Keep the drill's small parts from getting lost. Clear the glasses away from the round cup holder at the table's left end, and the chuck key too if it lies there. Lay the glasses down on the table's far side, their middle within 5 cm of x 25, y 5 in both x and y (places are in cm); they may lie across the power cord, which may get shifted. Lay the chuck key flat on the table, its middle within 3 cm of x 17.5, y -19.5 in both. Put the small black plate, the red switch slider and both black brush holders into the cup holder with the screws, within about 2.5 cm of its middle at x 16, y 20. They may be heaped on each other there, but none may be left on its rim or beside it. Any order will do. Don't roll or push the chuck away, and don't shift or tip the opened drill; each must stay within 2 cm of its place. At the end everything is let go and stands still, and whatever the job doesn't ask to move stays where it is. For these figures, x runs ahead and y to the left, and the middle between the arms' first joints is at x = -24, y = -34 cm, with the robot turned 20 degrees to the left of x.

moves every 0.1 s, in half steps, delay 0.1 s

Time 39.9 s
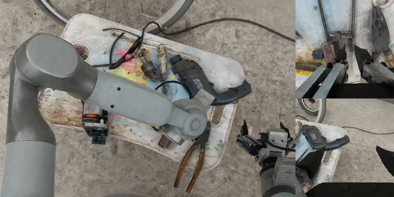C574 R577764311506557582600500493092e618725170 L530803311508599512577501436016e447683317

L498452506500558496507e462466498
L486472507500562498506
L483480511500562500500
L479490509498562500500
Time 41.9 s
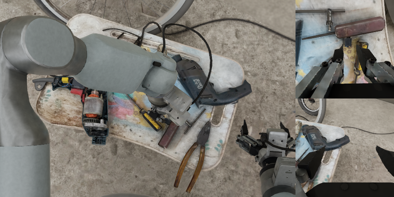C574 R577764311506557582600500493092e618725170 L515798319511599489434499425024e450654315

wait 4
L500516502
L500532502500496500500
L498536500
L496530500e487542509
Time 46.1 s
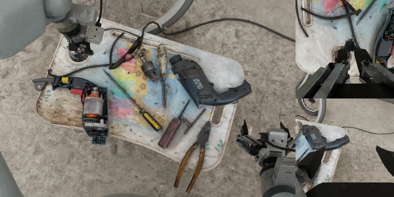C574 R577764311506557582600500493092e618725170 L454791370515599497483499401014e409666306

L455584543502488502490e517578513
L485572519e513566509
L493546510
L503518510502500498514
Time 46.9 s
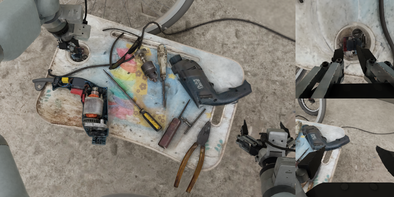C574 R577764311506557582600500493092e618725170 L445806378514599498491499400023e412679308

hold
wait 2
L502464502
L500428500
L494396492502500500540
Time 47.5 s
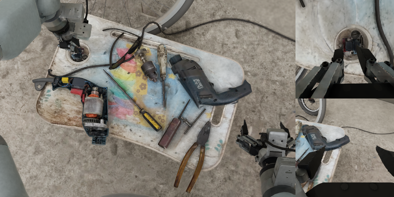C574 R577764311506557582600500493092e618725170 L445799378515599498490500400023e410675307

L487388477500500500540
L490408475500500498531e448458461
L493432478500500498513e458476468
L499468484
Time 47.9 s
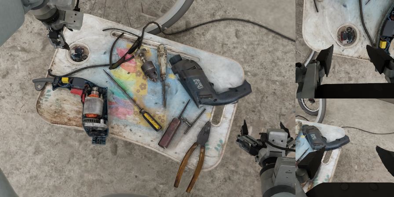C574 R577764311506557582600500493092e618725170 L442781375515599499491500400062e402666302

L504488498
hold
hold
hold
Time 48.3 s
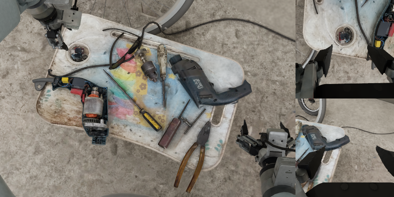C574 R577764311506557582600500493092e618725170 L443779374515599499491500400064e400664300

hold
hold
hold
hold
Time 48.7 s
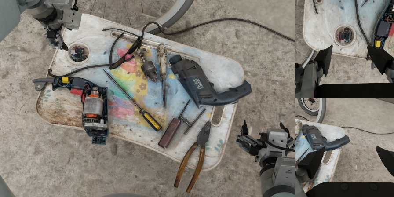C574 R577764311506557582600500493092e618725170 L443779374515599499491500400064e400664300

hold
hold
hold
hold
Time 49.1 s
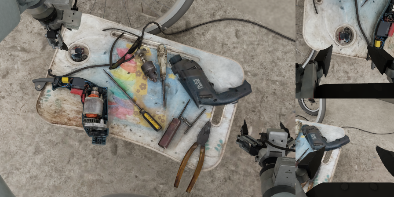C574 R577764311506557582600500493092e618725170 L443779374515599499491500400064e400664300

hold
hold
hold
hold
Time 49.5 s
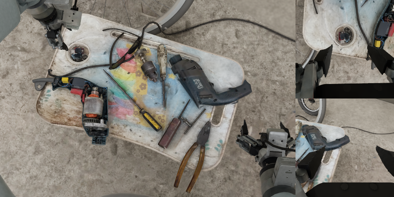C574 R577764311506557582600500493092e618725170 L443779374515599499491500400064e400664300

done
